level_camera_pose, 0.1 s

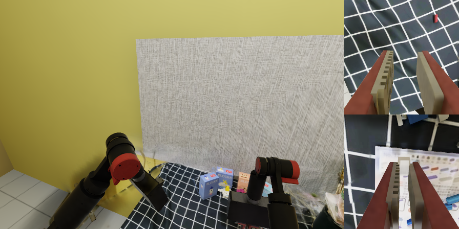R 260 616 382, 0 100 -2, 97 0 -25, 6. L -53 482 395, 25 94 24, 68 0 -73, 17. Base. Camera 663, 0 38 92, 100 0 0
R565654346500600498597500475006 L487621349525594524568500427017 B500500500

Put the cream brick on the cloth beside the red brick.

R548656346500600498597500475000 L487620349525594524568501427015
